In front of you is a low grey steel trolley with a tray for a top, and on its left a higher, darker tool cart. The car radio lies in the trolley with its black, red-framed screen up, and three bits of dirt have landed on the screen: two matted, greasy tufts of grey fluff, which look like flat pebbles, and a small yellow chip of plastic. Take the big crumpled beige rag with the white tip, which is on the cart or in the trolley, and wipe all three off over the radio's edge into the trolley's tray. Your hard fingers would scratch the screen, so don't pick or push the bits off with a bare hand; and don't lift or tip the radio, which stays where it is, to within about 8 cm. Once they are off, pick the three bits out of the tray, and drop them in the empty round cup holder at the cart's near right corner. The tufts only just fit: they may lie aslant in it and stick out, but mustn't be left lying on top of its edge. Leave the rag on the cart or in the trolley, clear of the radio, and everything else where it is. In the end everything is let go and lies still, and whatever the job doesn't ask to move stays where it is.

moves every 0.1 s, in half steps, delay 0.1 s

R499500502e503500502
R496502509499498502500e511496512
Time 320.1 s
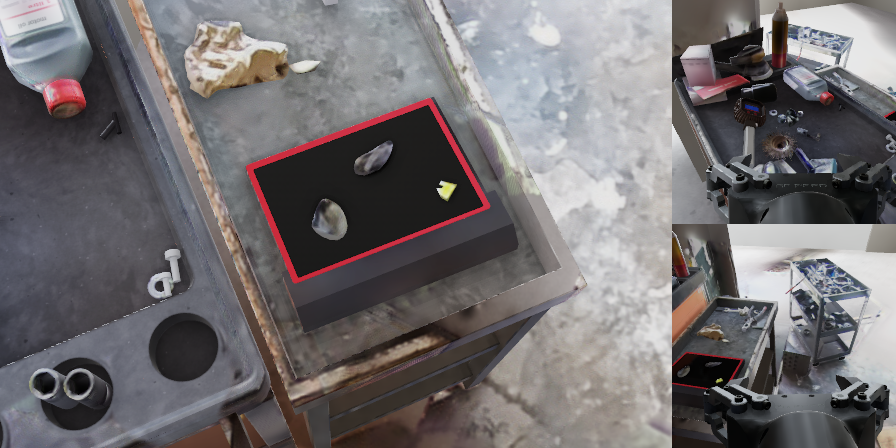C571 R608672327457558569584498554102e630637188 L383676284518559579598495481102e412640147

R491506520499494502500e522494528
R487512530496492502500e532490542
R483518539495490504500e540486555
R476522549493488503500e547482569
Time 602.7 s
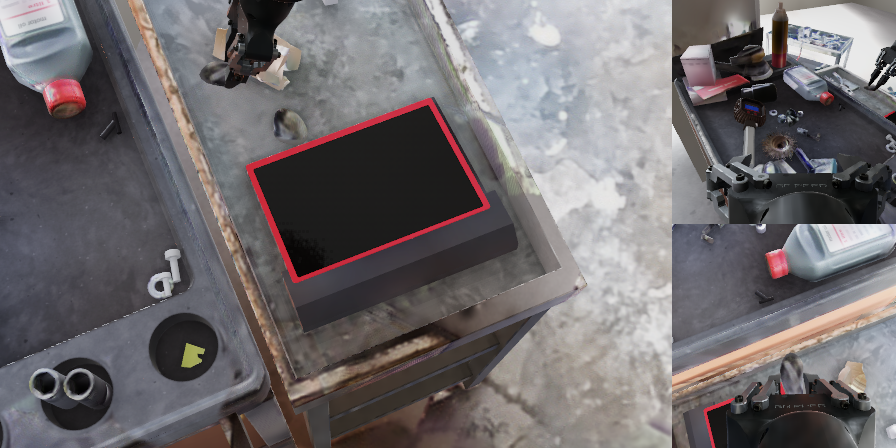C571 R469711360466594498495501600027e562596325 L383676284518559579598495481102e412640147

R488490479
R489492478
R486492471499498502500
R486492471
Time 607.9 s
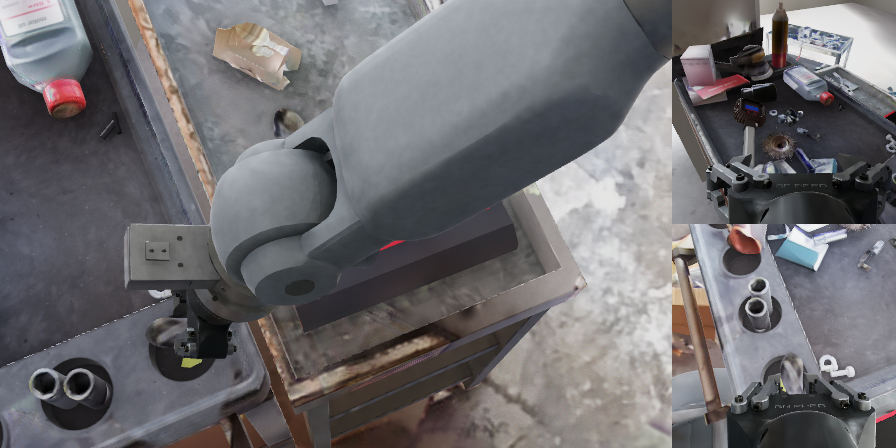C571 R461711293462592498491498600027e556586321 L383676284518559579598495481102e412640147

R504504488
R504506491e505514506
R503510492e507516507
R501510496
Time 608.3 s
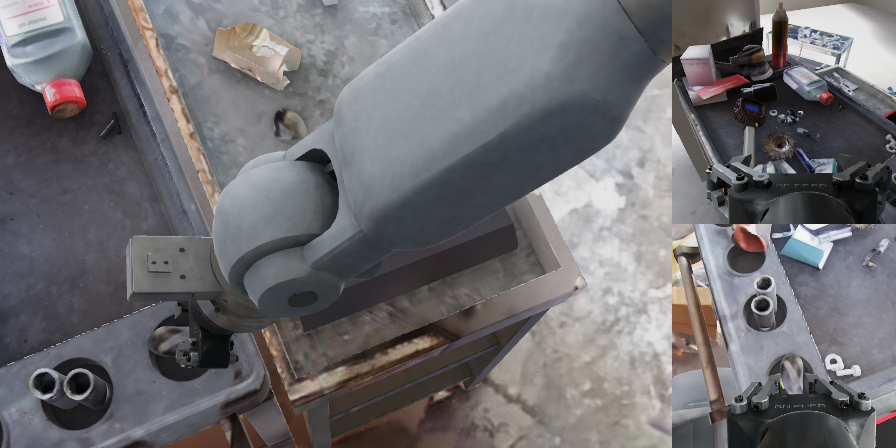C571 R461712291462592498491498600027e556588322 L383676284518559579598495481102e412640147

R501510498
R501512498
R503514499
R503512499
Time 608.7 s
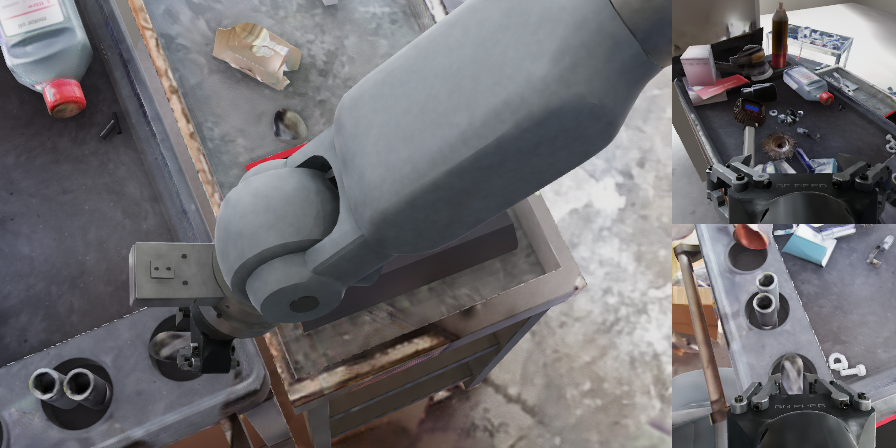C571 R461713291462592498490498600027e556590323 L383676284518559579598495481102e412640147

R502512501
R502512501e505518506
R502508501e508514506
hold
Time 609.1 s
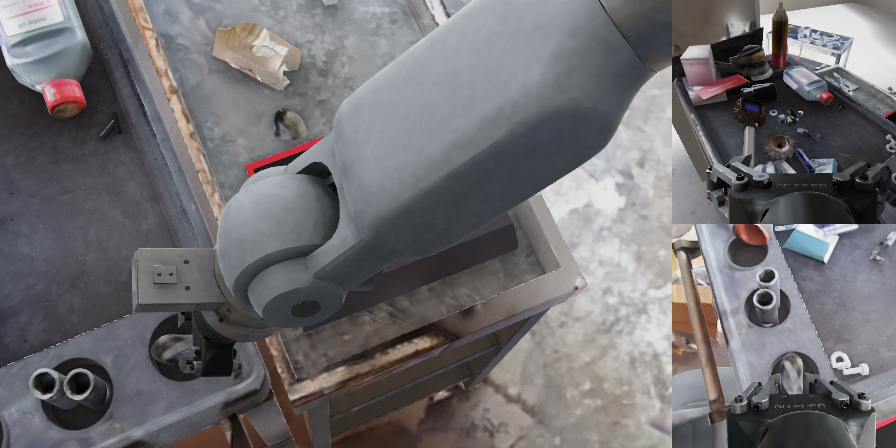C571 R461715291462592498490498600027e556592323 L383676284518559579598495481102e412640147

hold
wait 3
R503502502
R503502502499500502514
R503502502499500502511
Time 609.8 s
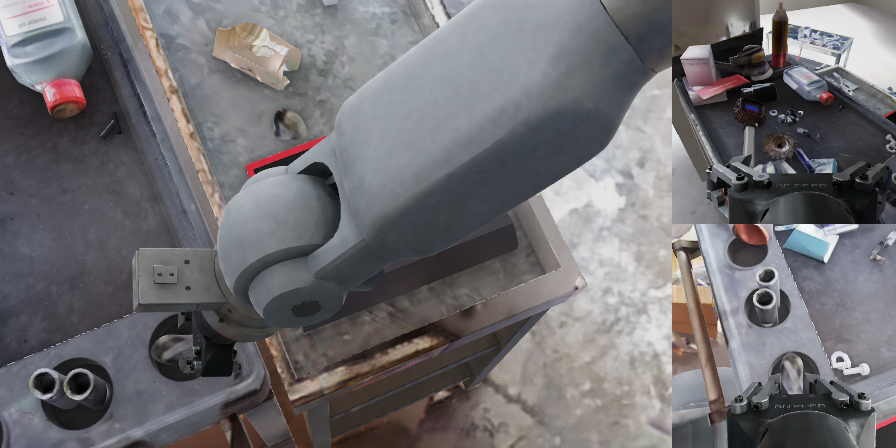C571 R461716291461592498490498599028e556593324 L383676284518559579598495481102e412640147

R501500498500500500508
R499498497
R499498497
hold
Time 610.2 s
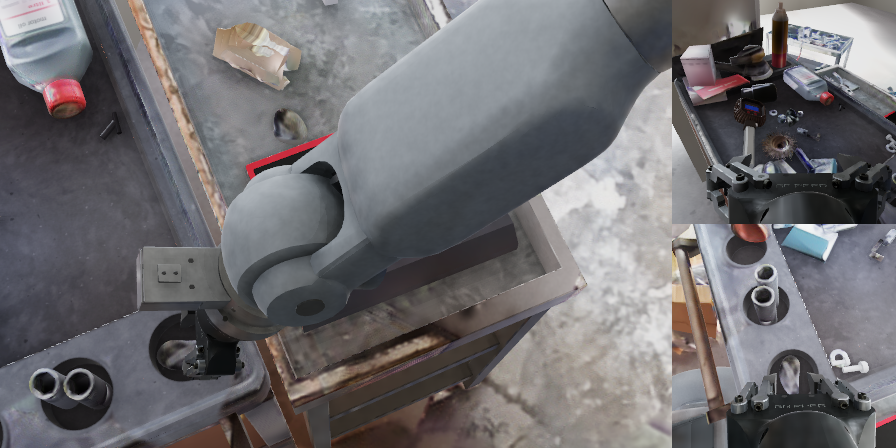C571 R462716291462592498490498599037e557592324 L383676284518559579598495481102e412640147

hold
R499488504
R500476510500504500500
R503470514
R503472514500504500500
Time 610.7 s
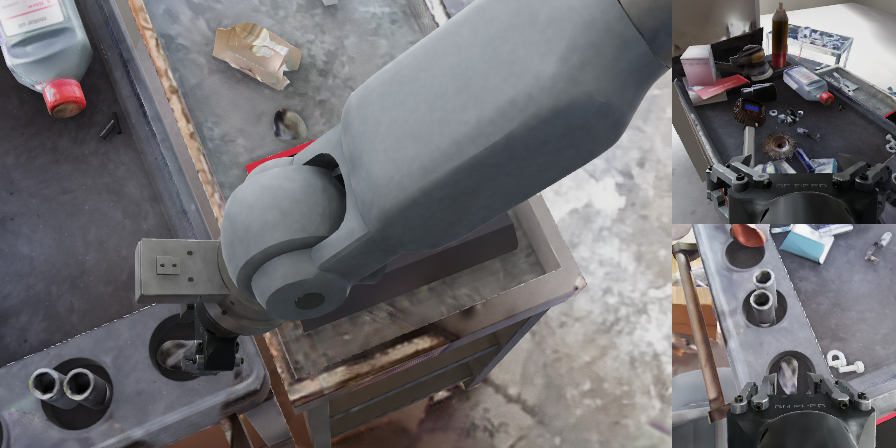C571 R462713292462592498491498600037e558591323 L383676284518559579598495481102e412640147

R503478509
R506488516500508500500
R507496525498512499500e505484493
R508500530499512497500e503484492
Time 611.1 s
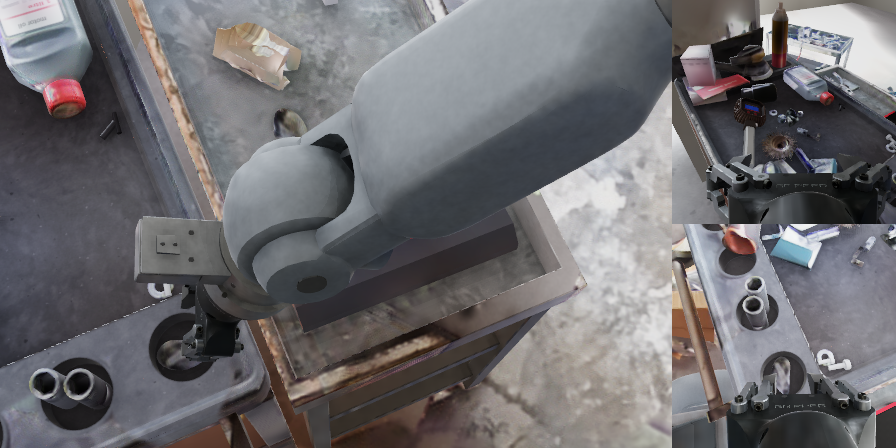C571 R463709295461592499497499600037e561588322 L383676284518559579598495481102e412640147

R509502533501510498500
R509502533501510498500
R510502534501512498500
R509502536501514498500
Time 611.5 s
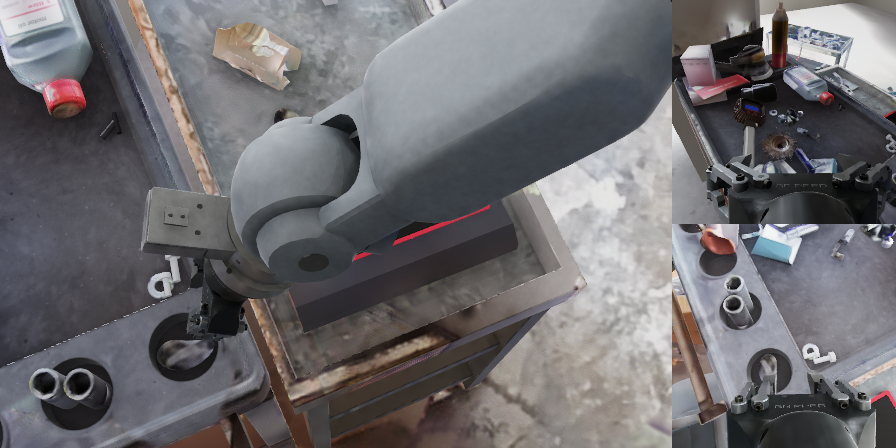C571 R464709301463593502504499600037e562586322 L383676284518559579598495481102e412640147

R509502533499512497500
R509500533498512499500e502488494
R509500533500512500500e502486494
R509502536501512498500
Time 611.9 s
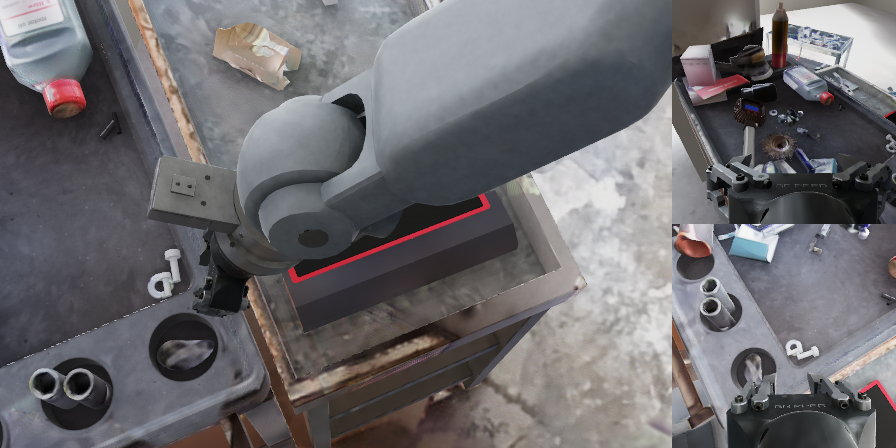C571 R466709305463593504511500599037e564585321 L383676284518559579598495481102e412640147

R509502533501512498500
R508500535501512498505
R510502534499512497505
R509502536499512497500
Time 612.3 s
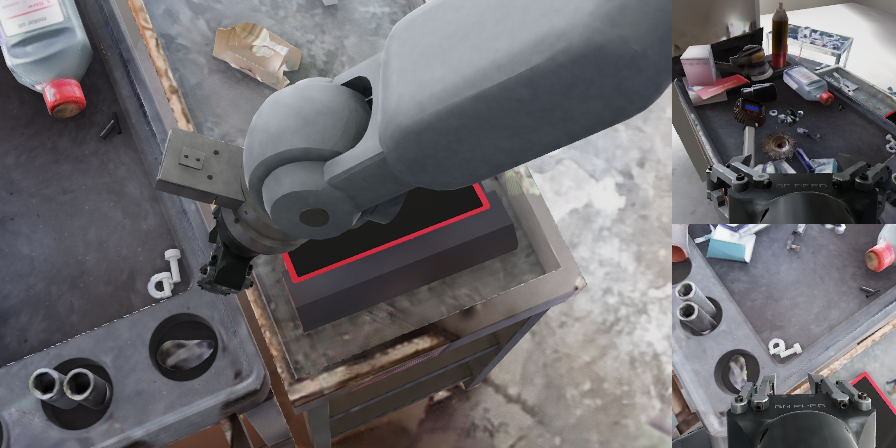C571 R467709311465593507519500598041e565585321 L383676284518559579598495481102e412640147

R510502534501512498500
R509500533501512498500
R509502533501512498500
R509502536501512498500
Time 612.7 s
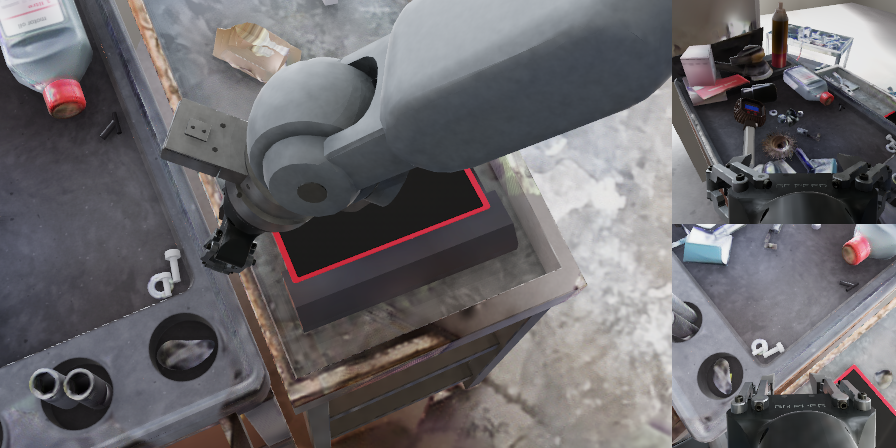C571 R469709317466594510526499596042e566585321 L383676284518559579598495481102e412640147

R510502531499512497500
R509504533498512499500
R510506534501514498500
R512508535501514498500e498498499
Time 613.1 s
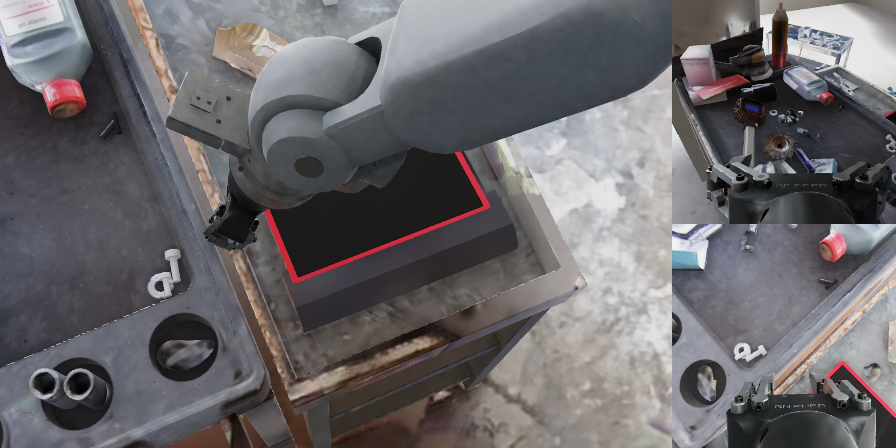C571 R470710322468594512533500594042e567585321 L383676284518559579598495481102e412640147

R509508528499512497500
R508510530499512497500
R508514530501512498500
R509518528500514500500
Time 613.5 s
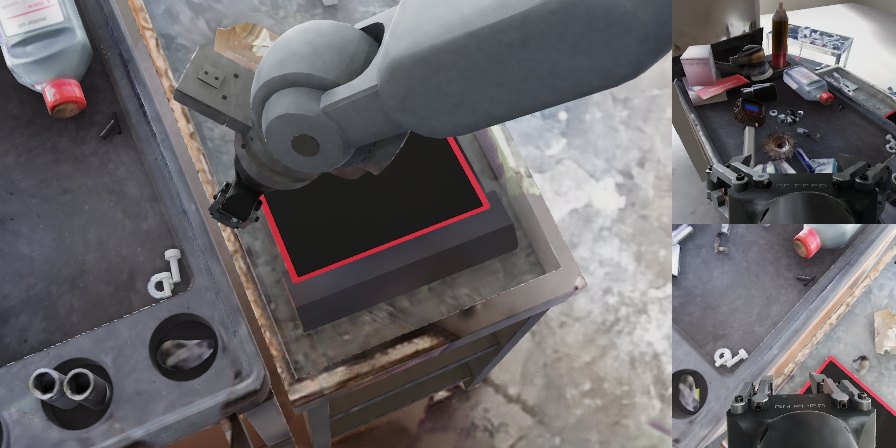C571 R472711328470594514541499591042e566585321 L383676284518559579598495481102e412640147

R509516526498512499500
R509516526499512497500
R508520527499512497500
R507524525499512497500
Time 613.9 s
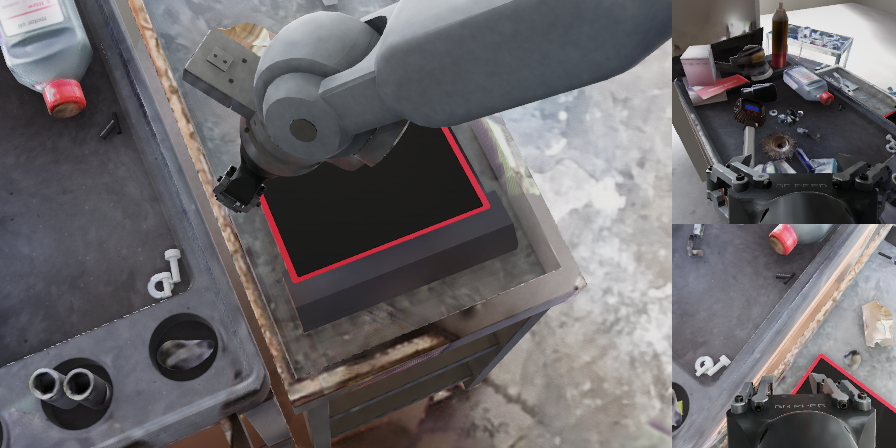C571 R473714332472595516548500588042e566587322 L383676284518559579598495481102e412640147

R508522523501512498500
R508522520501512498505e505528511
R508524520499512497505e506532512
R505524521498512499500
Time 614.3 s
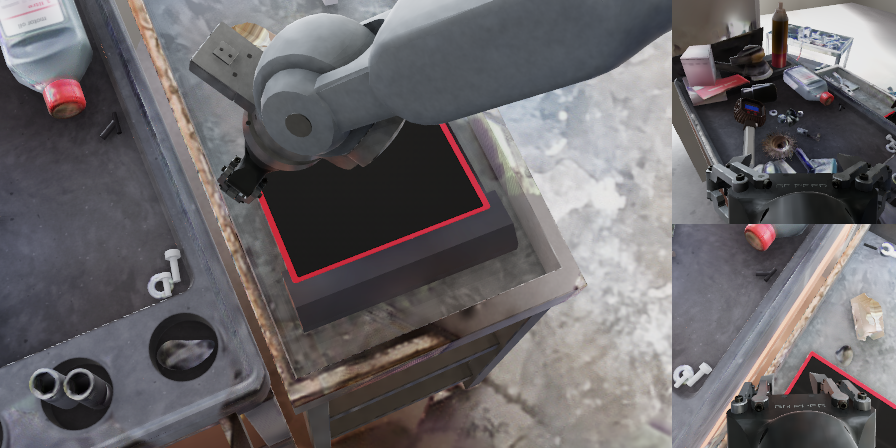C571 R475718336474595519555498583044e565591323 L383676284518559579598495481102e412640147

R504522519498510499500
R506522519498510499500
R508524520499512497500
R508526523499512497500e505534511
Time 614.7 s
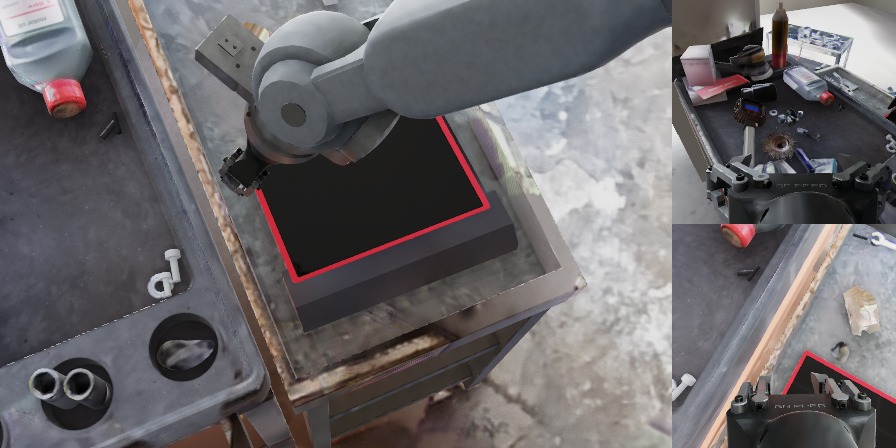C571 R476723340477595520562499578046e565596325 L383676284518559579598495481102e412640147

R506524519501510498500e508538510
R506524519500512500500
R504524519500512500500
R507524522498512499500
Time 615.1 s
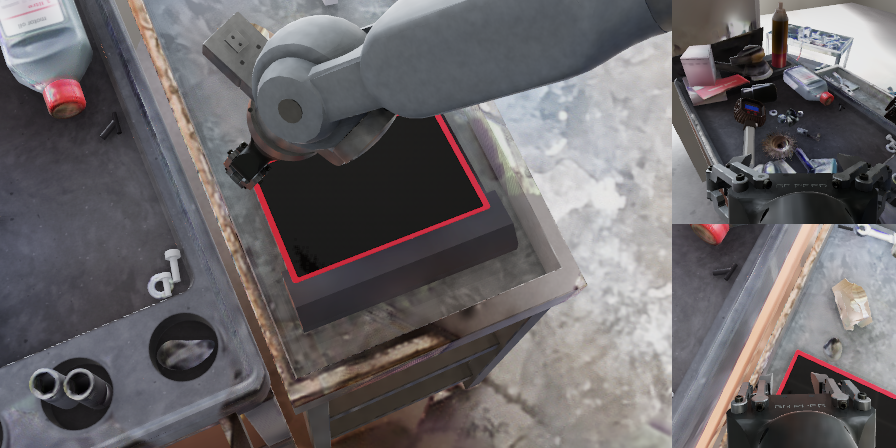C571 R477727344479595521567498574046e566601326 L383676284518559579598495481102e412640147

R506524519499510497500
R508524520499512497500e505534506
R506526519499512497500e509540508
R506526519498512499500
